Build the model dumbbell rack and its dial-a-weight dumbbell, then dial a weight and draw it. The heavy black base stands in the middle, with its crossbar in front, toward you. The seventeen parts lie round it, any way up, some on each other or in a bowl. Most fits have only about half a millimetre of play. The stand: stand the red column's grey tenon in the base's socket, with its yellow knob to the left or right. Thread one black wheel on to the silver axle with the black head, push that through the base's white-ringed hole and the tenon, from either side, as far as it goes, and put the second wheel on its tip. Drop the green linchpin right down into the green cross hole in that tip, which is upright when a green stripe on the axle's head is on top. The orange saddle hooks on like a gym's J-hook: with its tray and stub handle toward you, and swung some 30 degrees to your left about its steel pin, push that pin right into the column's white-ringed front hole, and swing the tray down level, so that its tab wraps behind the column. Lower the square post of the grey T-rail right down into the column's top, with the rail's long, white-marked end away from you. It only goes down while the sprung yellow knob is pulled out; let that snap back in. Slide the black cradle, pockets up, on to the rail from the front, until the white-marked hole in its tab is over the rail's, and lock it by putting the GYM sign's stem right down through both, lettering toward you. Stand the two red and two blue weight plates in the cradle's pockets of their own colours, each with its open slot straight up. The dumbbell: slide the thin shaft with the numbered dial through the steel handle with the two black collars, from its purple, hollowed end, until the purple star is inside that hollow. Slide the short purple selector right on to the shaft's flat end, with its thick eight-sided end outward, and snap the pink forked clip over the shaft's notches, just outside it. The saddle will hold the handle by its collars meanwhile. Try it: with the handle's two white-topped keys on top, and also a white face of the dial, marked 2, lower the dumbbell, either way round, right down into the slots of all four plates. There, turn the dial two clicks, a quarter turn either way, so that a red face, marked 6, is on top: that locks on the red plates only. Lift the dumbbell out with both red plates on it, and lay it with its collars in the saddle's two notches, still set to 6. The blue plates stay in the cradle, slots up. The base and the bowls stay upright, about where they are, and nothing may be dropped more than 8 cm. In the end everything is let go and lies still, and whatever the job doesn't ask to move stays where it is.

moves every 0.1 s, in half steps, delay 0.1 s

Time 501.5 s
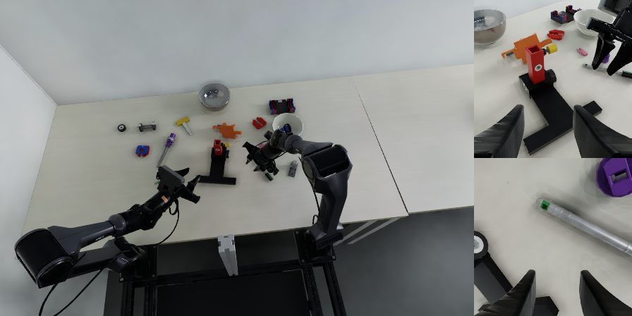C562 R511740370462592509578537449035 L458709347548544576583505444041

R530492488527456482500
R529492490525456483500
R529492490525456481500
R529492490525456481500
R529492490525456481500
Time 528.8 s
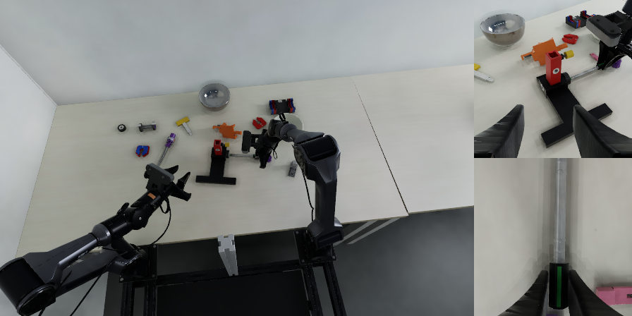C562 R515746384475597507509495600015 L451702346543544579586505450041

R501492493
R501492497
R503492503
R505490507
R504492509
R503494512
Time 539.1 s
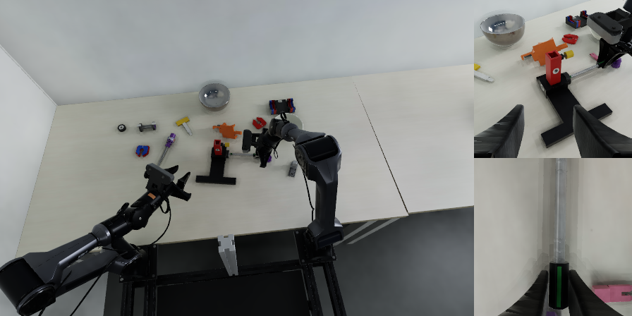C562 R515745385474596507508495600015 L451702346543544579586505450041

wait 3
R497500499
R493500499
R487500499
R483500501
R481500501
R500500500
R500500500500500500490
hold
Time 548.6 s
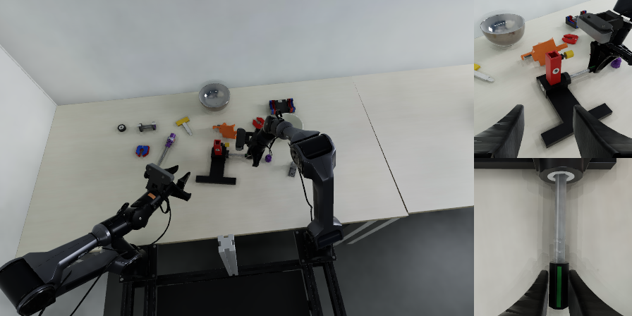C562 R506745384466594501507501600015 L451702346543544579586505450041

R478496505
R476496505
R479496507
R476496505
R474496506
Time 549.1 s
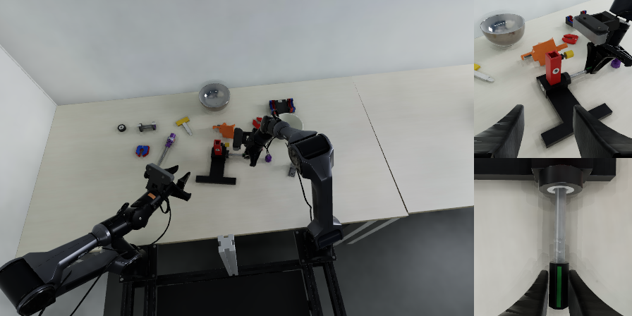C562 R504745385466594501507501600015 L451702346543544579586505450041

R478496505
R478496505
R476496505
R479496507
R478496505
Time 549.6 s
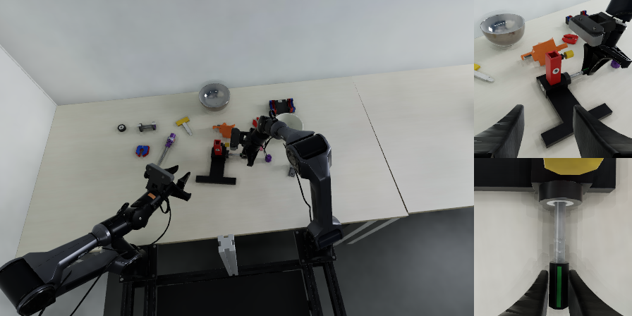C562 R501745385466594501507501600015 L451702346543544579586505450041

R476496505
R481496506
R478496505
R476496505
R479496507
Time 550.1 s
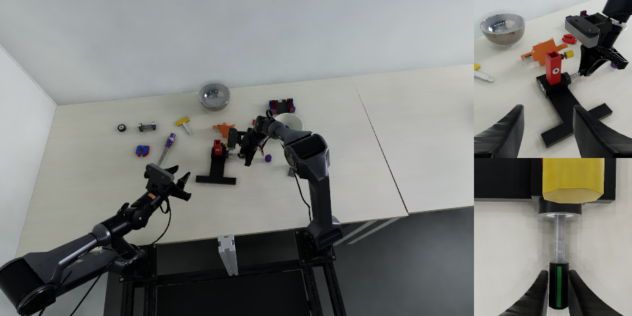C562 R498745385466594501507501600015 L451702346543544579586505450041

R479496507
R476496505
R481496506
R479496507
R476496505
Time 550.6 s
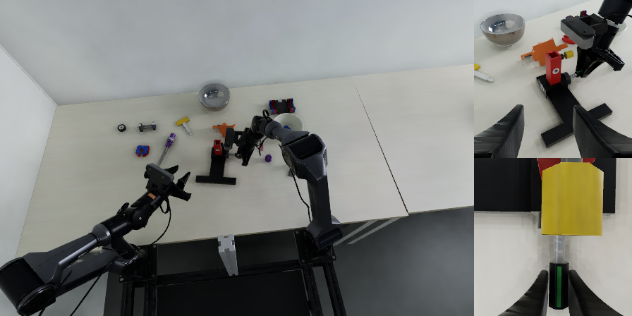C562 R496745385466594501507501600015 L451702346543544579586505450041

R479496507
R478496505
R476496505
R479496507
R477496507
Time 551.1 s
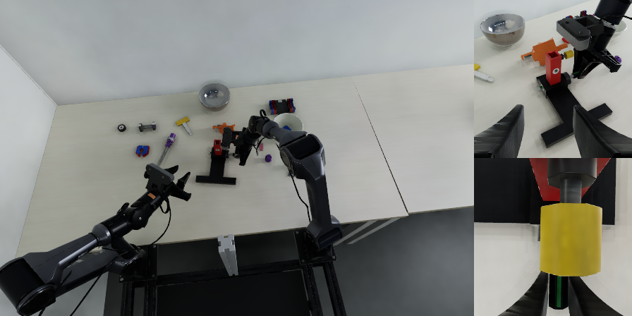C562 R494745385467594501506501600015 L451702346543544579586505450041

R476496505
R481496506
R479496507
R476496505
R479496507
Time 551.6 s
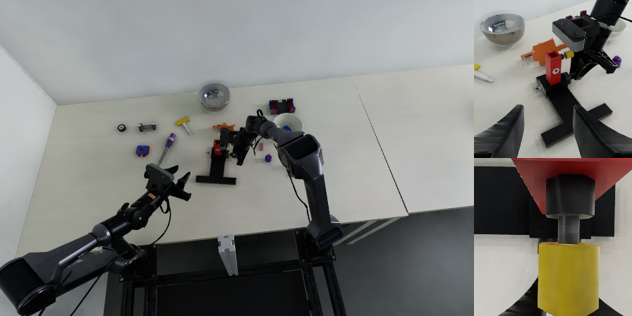C562 R491745386467594501506501600015 L451702346543544579586505450041

R483496507
R489496505
R489496505
R491496504
R491496504
R492496506
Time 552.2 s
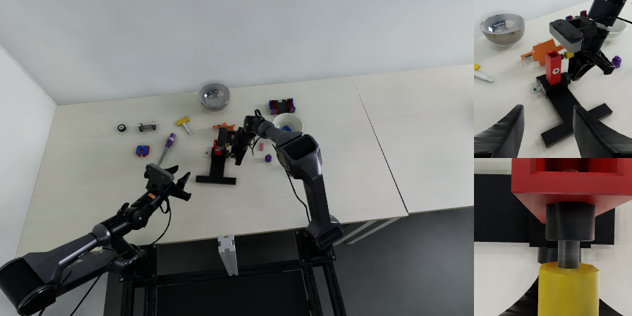C562 R490745386467594501506501600015 L451702346543544579586505450041

R493498505
R493498503
R494498500
R494498500
R500500500
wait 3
L492484523503492497500
R503500501 L483468548508484494500
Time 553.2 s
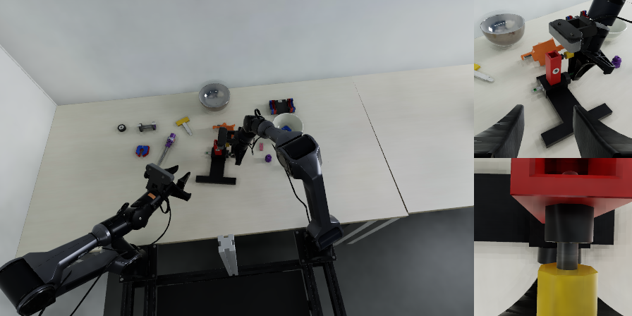C562 R490745386467594501506501600015 L450701347542544579587505451041

L480460558508480493500
L468476565505476496512
L455496568500474500512
L445510570498470501506
L441516567496472502500
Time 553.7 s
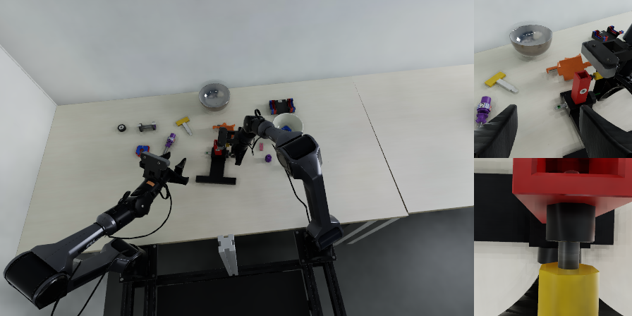C562 R490745386467594501506501600015 L444698358531542586593504464052

L438520564496472502500
L439522562496474502500
L436526559496474502500
L435526557494474500500
L433528553494474500500
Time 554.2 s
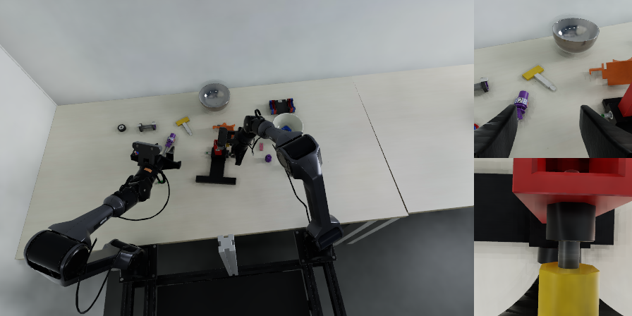C562 R490745386467594501506501600015 L431703370513546588598504483052

L433530552496476500500
L429534549496476500500
L431534548496478500500
L430534546496478500500
L429536544496480500500
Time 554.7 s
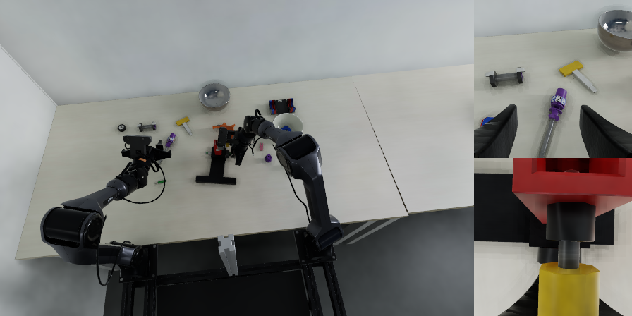C562 R490745386467594501506501600015 L417710380498551586600504500052

L431536541497480499500
L431536541497480499500
L430536540497480499500
L428538540497482499500
L428538540499482498500
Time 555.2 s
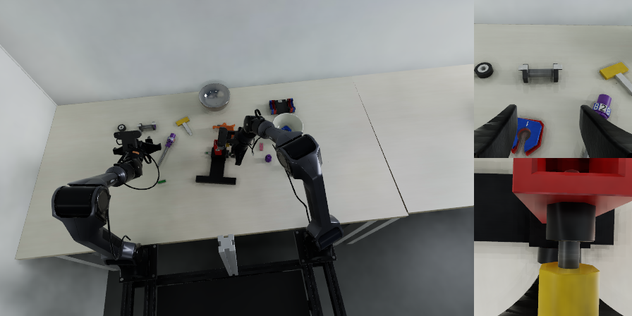C562 R490745386467594501506501600015 L401719389485555582599503516052

L430540540499482498500
L431538537499484498500
L430538540501484497500
L429538542502484499500
L431538541504486498500
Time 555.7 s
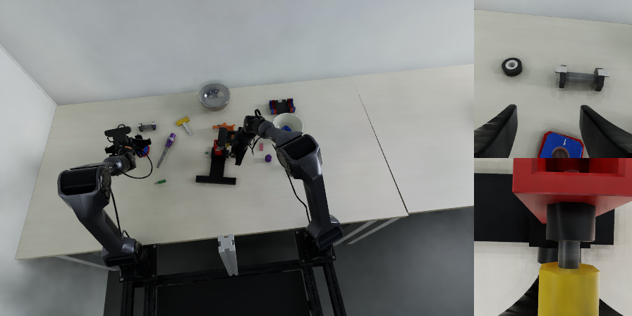C562 R490745386467594501506501600015 L388727396477556579596502526052

L433536547504488500500
L436534550506488500500
L443530550506490500500
L459520536506492500500
L469512534507496501500
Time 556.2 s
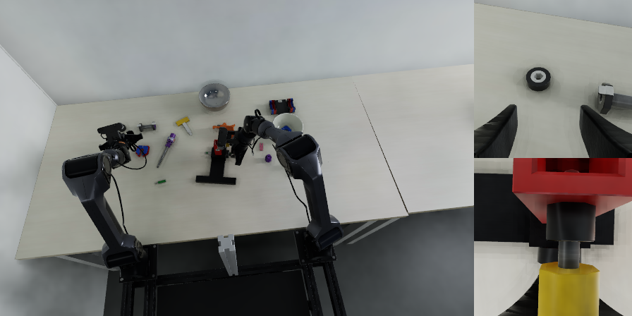C562 R490745386467594501506501600015 L375734405471555578594501535052

L475508534507498501500
L480506536507498501500
L482504531507498501500
L485504526505498502500
L487504521
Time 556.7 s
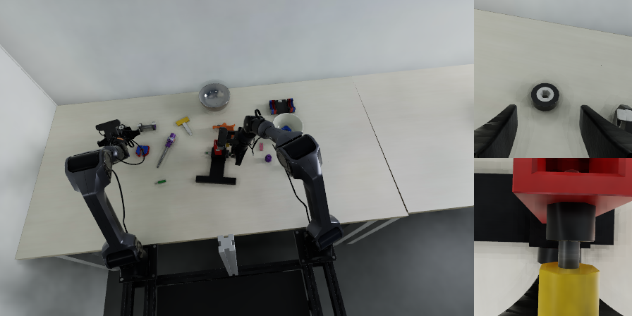C562 R490745386467594501506501600015 L370736411469553579593500536052

L488504518504498500500
L490504517
L487506516504498500500
L489504515
L493504509
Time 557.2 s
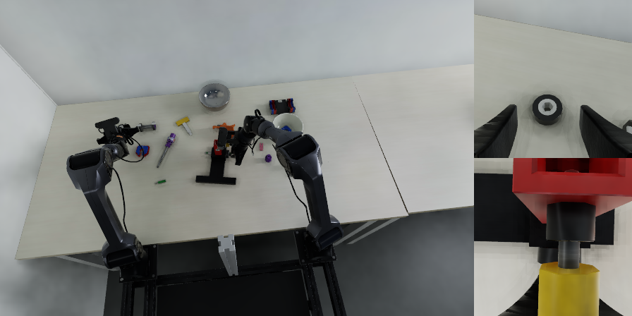C562 R490745386467594501506501600015 L368737415468551580593500537052

L496502506
hold
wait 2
L500506506503498501500
L500508511
L500510511503494501500
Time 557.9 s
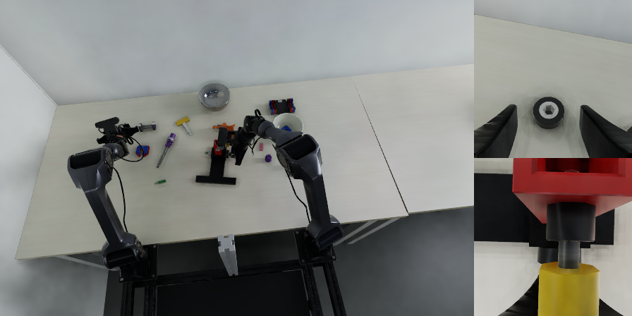C562 R490745386467594501506501600015 L367738416467550580593500538052

L498510512500492500500
L501512513500492500500
L501512513500494500500
L503514512500494500500
L502514510500494500500
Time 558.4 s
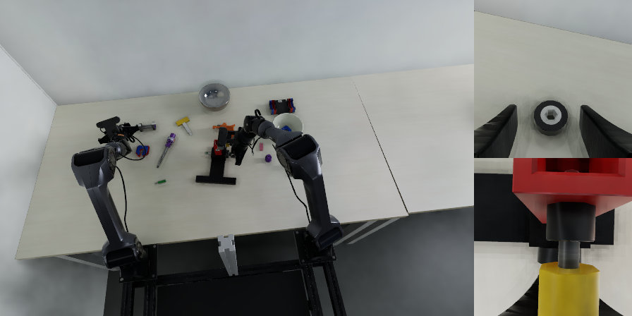C562 R490745386467594501506501600015 L366740418464550579591499542052

L499516513
L496514512
L495514513
L497510508
L495508509
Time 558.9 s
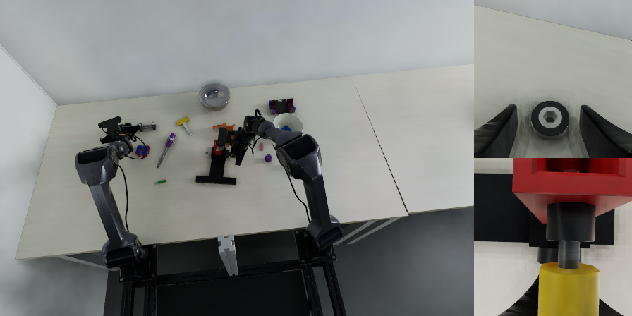C562 R490745386467594501506501600015 L366744420462550578590499544052

L495510509
L494510511
L495512509
L498508505
L499504503
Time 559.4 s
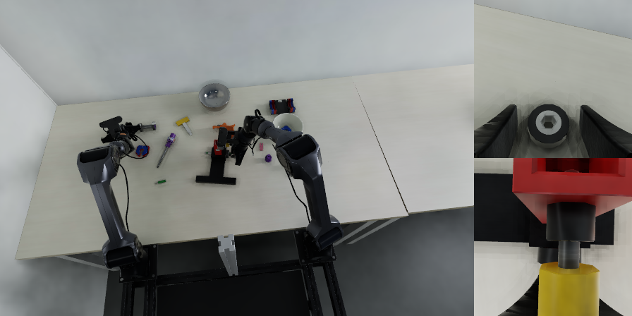C562 R490745386467594501506501600015 L365746422462550578590499544052

hold
hold
hold
L500502500500498500460
L499502498500498500460
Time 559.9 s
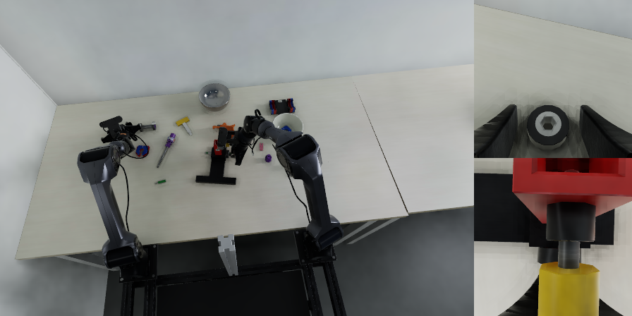C562 R490745386467594501506501600015 L365746422462550578590499544046

L499502498500500500461
L499500498500500500467
L502502499500500500467
L502502499500500500467
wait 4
L499486498
L501470497
L501456497
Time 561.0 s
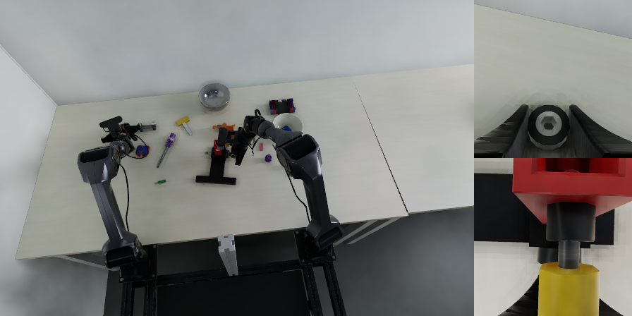C562 R490745386467594501506501600015 L365745422462549578590500544033

L501446497
L530446499501506502490
L558452498503512503490
L579456498504518505490
L565466501506514504490
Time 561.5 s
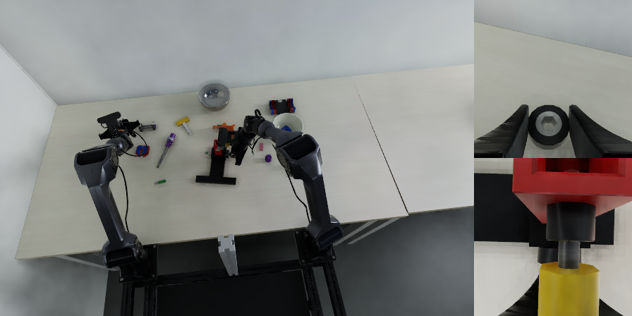C562 R490745386467594501506501600015 L368737422463548579591500542033

L566464499506516504490
L571460495509518505490
L585458491509520505490
L593462490509524505490
L596468486509524505490
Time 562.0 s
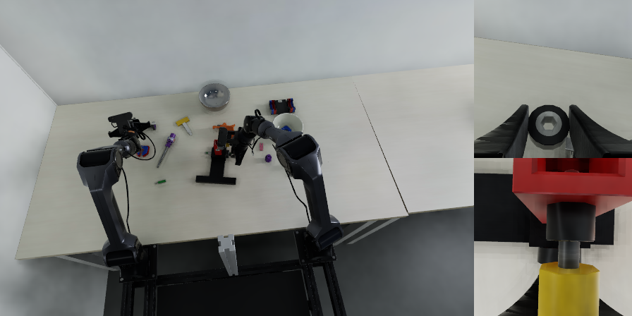C562 R490745386467594501506501600015 L384732420472545585595502530033

L593472484508524503490
L592478477505524502490
L593480475505524502490
L593484473505524502490
L591490469504526500490
